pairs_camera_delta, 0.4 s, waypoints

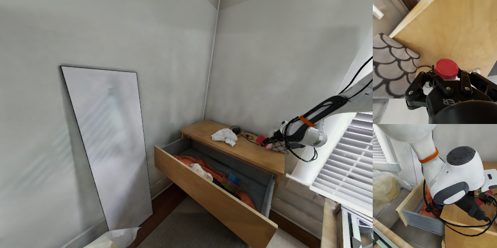R 576 152 854, -23 58 78, -95 5 -32, 64. Camera 461, 8 -93 -36

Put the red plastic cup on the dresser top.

position x=-6 y=+26 z=+6 rotation rx=-1.1 ry=+0.1 rz=+0.0 grip=-40
